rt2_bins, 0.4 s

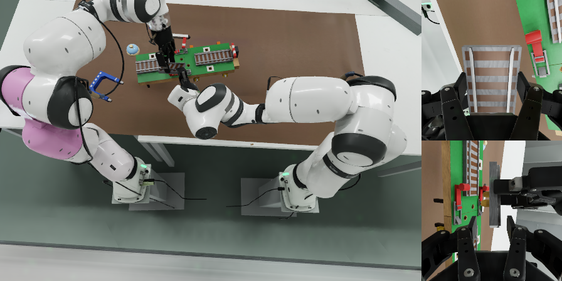R 335 158 218, 84 36 -40, 38 13 92, 45. L 381 208 202, -39 -12 -91, 91 -18 -36, 66. Camera -195 18 1042, 30 1 -95, 5 -100 1

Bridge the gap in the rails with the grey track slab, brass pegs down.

0 97 105 140 125 132 123 124 127 127 128 128 127 129 181
